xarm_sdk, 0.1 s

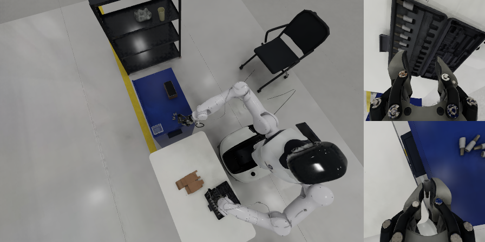R 437 -583 215, 56 -15 -81, -43 -90 -13, 10. L 483 87 116, -2 -4 -100, -93 -37 4, 42. Camera 641 -246 1531, -15 -27 -95, -88 48 0
right.set_servo_cartesian([436.8, -582.5, 215.5, -170.9, -34.5, -30.6])
right.set_gripper_position(78)
left.set_servo_cartesian([482.9, 87.2, 116.4, 177.9, -1.7, -68.4])
left.set_gripper_position(314)

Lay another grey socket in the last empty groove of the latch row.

right.set_servo_cartesian([424.0, -555.6, 209.0, -166.0, -38.8, -32.5])
right.set_gripper_position(0)
left.set_servo_cartesian([475.6, 57.3, 128.5, 173.3, -3.7, -62.2])
left.set_gripper_position(322)
